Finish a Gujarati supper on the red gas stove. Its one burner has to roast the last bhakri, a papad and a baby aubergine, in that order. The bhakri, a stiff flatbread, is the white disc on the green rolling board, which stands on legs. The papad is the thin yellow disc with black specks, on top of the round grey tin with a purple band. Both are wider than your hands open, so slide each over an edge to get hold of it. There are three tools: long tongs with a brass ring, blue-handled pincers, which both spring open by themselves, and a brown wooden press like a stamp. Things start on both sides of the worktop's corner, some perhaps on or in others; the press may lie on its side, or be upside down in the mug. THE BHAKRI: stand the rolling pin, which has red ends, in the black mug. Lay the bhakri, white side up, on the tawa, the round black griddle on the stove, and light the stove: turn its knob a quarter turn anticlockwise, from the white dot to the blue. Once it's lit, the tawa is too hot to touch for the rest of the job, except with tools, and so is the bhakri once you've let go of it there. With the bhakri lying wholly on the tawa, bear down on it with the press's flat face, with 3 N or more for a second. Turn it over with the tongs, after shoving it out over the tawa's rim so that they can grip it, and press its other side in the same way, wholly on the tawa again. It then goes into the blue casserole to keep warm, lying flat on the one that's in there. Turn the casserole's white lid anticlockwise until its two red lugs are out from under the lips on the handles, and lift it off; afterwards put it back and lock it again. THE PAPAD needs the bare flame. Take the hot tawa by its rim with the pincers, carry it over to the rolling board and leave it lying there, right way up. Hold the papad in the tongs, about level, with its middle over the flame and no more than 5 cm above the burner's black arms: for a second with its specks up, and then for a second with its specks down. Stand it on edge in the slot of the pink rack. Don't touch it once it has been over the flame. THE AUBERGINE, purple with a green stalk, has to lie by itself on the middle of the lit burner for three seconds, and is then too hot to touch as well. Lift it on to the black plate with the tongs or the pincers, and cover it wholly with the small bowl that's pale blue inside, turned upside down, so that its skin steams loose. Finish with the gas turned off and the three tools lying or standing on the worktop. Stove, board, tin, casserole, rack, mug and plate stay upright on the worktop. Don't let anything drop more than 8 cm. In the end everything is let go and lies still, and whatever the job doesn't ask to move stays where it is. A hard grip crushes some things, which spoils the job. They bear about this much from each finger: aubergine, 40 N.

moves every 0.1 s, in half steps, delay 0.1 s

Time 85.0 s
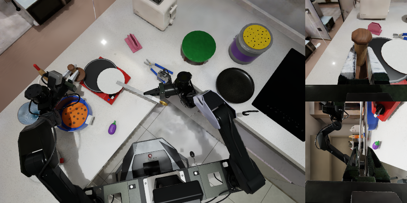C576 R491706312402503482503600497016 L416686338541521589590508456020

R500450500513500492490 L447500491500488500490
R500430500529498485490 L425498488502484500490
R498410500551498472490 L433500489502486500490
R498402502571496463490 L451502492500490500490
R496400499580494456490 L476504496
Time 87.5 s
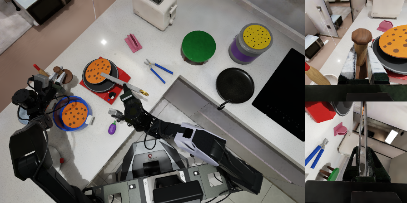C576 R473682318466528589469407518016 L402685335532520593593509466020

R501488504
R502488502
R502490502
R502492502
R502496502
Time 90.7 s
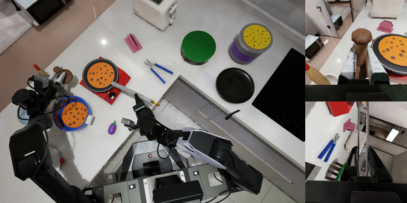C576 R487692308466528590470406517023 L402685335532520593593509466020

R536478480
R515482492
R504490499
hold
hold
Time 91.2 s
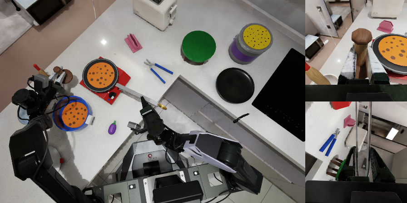C576 R491690305465527590471406517026 L402685335532520593593509466020

hold
hold
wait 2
R506504515500494502500 L522500504500502498490
R513510531501488506500 L543498507498504498490
R535522571502478511500 L589494515497508495490
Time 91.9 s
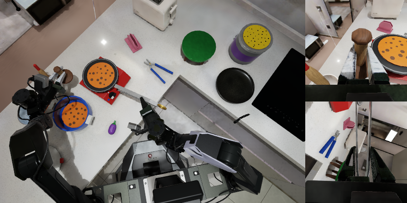C576 R491690305461526588472405516026 L403685335532520592593508465020

R554536604504468513500 L624488521497510493490
R573548624504468513500 L646484522499512492490
R580556631502470512500 L649484521499514492490
R578560630502468511500 L613508515499512496490
R576558630502468512500 L582530509501508496490
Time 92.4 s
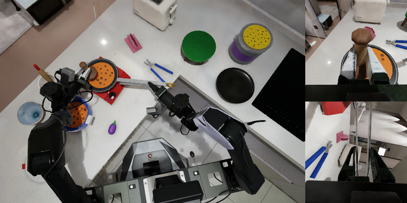C576 R499695326429515568483402504026 L432685340541521589591501458020

R576558630502470514500 L537546506
R573562625500470512500 L514560500
R559560597499478508500 L502550500
R545552568497488504500 L500540500
R525538534498494502500 L500526500
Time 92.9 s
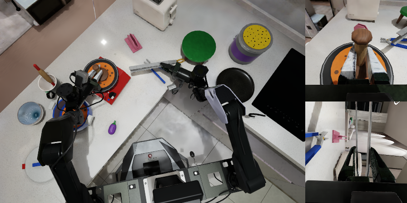C576 R512703351411503546495400498026 L440694341544519588589500455020

R510522512 L500526500
R506514503 L500526498
R504504503 L500526498494498501490
R504502503 L500526498492498501490
L498526498492498501490
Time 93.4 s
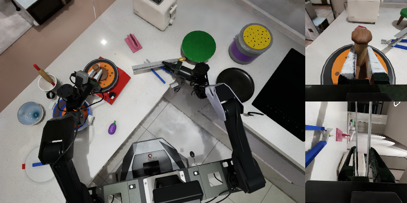C576 R513706354410503544496400499026 L440693342544517588590502455020

L499526496494500501490
L501526496494500501490
L501524496494500501490
L501522496494500499490
L498522498494498499490
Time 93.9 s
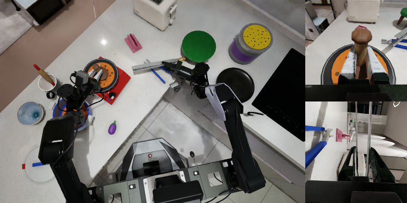C576 R513706354410503544496400499026 L440694342544517588590502456020

L500520498494500499490
L501520496
L501520496
L501520496
L501520496
L501520496
L501520496
L501520496
L501520496
L501520496
L501520496
L501520496
L501520496
L501520496
L501520496
L501520496
L501520496
L501520496
L501500496
L501482496
L483456491496500501490
L465432490499500504490
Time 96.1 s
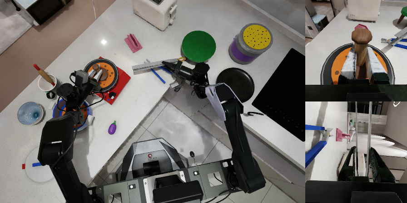C576 R513706354410503544496400499026 L440694341543522587590500456020

L418438482503500507490
L380448476508500511490
L376462477510496512490
L393468482511496510490
L442480493511498506490
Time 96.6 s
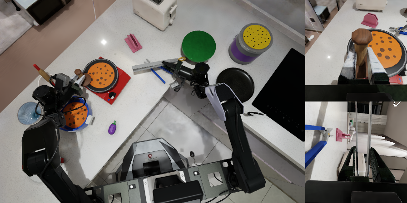C576 R513706354410503544496400499026 L419694334542529586590502456020

L479488503512500504490
L499486508512502504490
L503484507510502504490
L503486505508502501490
L501488504506500501490
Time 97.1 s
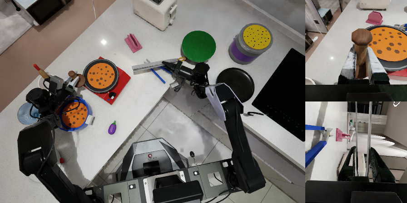C576 R513706354410503544496400499026 L414695334541527587590506456020

L502488502
L502488502
L502488502
L502488502
L502488502
L502488502
L502488502
L502490502
L502490502
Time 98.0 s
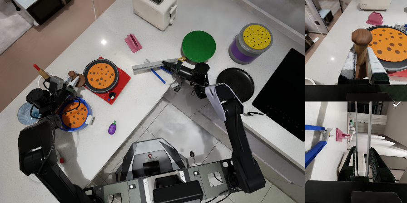C576 R513706354410503544496400499026 L414695334540526588590506457020

L502490502
L502490502
L502490502
L500492502
L500494502
L498496500
hold
L504498501
L510498504
L525498506
L537500508
L545500509
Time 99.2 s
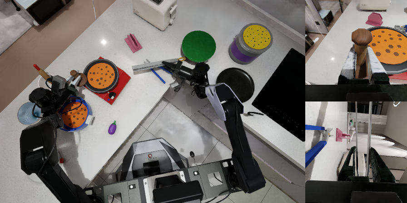C576 R513706354410503544496400499026 L416695335540526588590507457020

L545502509
L547502508
L547502508
L545504507
L543502507
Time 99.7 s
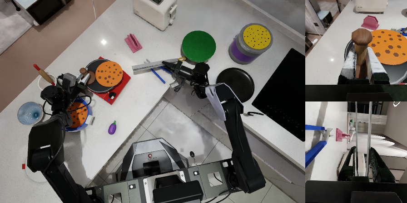C576 R513706354410503544496400499026 L427695337540526588590507457020

L532502505
L524500502
L504500499
L492500497
L485480495
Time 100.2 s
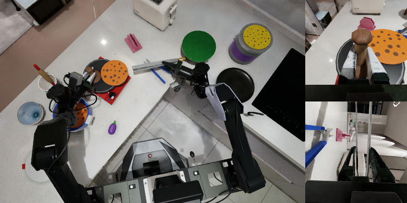C576 R513706354410503544496400499026 L432695338541526588590507456020

L481458495
L480446497
L486440500
L494462499
L496482499
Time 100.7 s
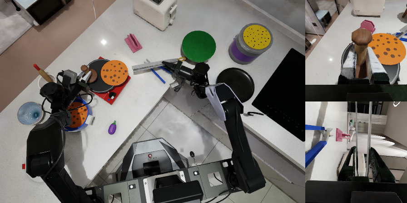C576 R513706354410503544496400499026 L429687337541527587590506457020

L498496500
hold
L498496502
L498496502
hold
hold
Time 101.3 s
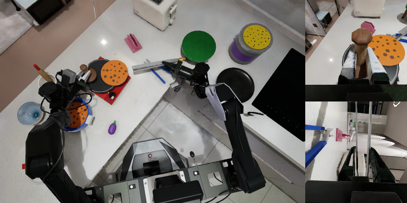C576 R513706354410503544496400499026 L429686337541527587590506456020

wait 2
L482500489
L463502478500496500490
L420502454502488500490
L397504434502486498490
L377506425500482498490
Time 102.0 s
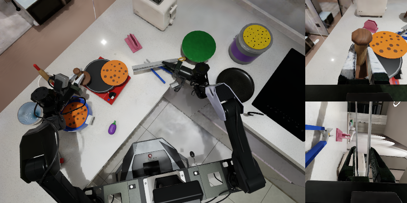C576 R513706354410503544496400499026 L420686332538525589591507459020

L377506425498482498490
L377506425501482496490
L377504425503482496490
L377508423500482498490
L377510423498482498490
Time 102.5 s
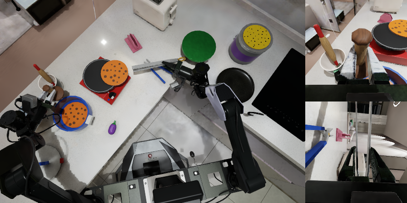C576 R513706354410503544496400499026 L390687314527523593596505471020

L377510425500482498490
L377512425500482498490
L377512425501482496490
L375508425501482496490
L377514425500484498490
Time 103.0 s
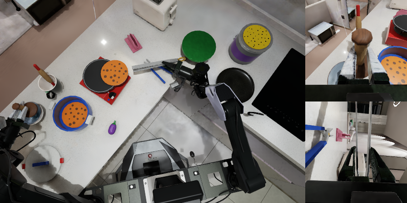C576 R513706354410503544496400499026 L358688294514522597599503485020

L379522425500484498490
L384538430501484496490
L390552431501484496490
L397572434499484496490
L401582437499486496490
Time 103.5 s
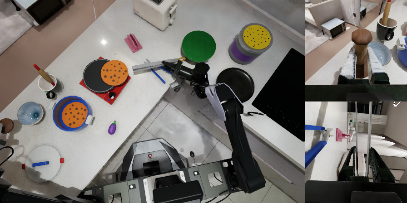C576 R513706354410503544496400499026 L333696278503521598600502496020

L417590448501490496490
L430594456500490498490
L463586476500494498490
L487574492
L498548500
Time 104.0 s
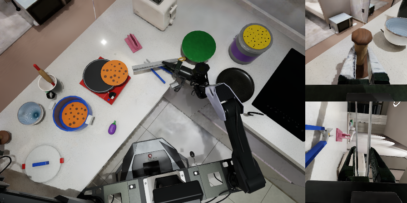C576 R513706354410503544496400499026 L317716268496521598600500504020

L502528502
L501510504
L501502504
L501500504500500500529
L499502504500500500529
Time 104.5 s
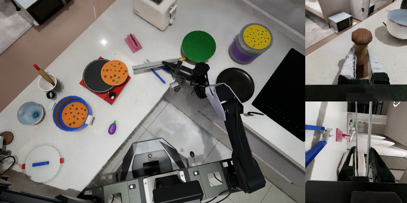C576 R513706354410503544496400499026 L317721268497521598600500503022

L500502502500500500523
L502502502
hold
hold
hold
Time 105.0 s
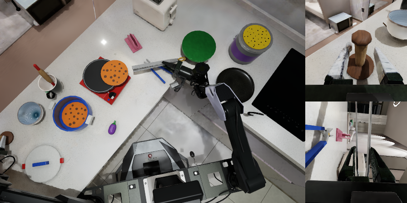C576 R513706354410503544496400499026 L317721268497521598600501503047

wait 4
R478500496500498500500 L500498490
R459498493498494500500 L502496478
R445500489 L501492456
R438500484 L499484435
R438502482 L498484441
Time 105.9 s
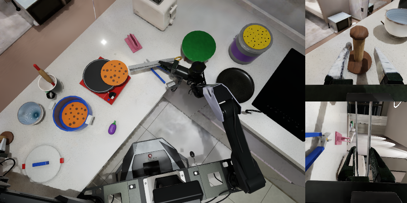C576 R508706354410504543496400499026 L317720263497521598600501502047

R442504484 L499488457
R456504487 L501494480
R467504489 L501498494
R483504493
R491502494
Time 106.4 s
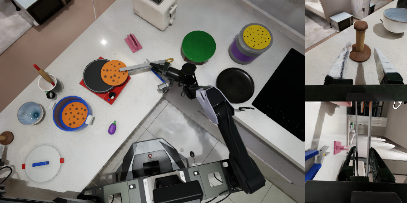C576 R498706351409504542496400500026 L317718256496521598600501504047

R494502497500500500474
R494502497500500500474
R494502497500500500485
R495504495500500500485
R494502497500500500485
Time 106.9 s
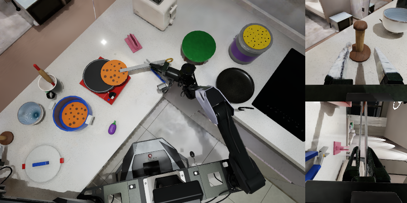C576 R498706351409503542496400499016 L317718256496521598600501504047

R496502497
hold
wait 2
R500486498
R500472500
R482454485501500496490
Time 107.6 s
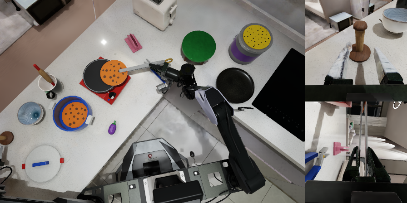C576 R497706351409504542496400500016 L317718256496521598600501504047

R466438470503502494490
R431436438506502489490
R405442413507500485490
R391446399505498485490
R390450395503498484490
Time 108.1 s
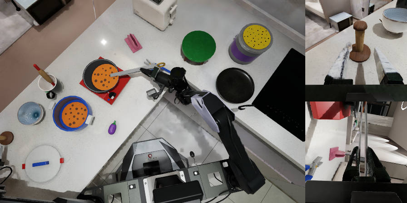C576 R485699340413513547484401498016 L317718256496521598600501503047

R393456397503500484490
R393462397503500484490
R394466395503500482490
R393466397503500482490
R393462399503500484490
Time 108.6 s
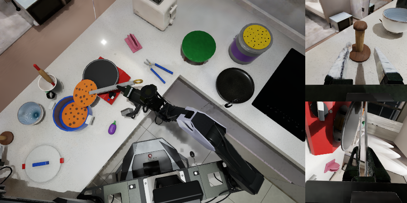C576 R461693317418528550466406498016 L317718256496521598600501503047

R393462401504500487490
R417470424504500490490
R440482444501498494490
R472496475
R492498499
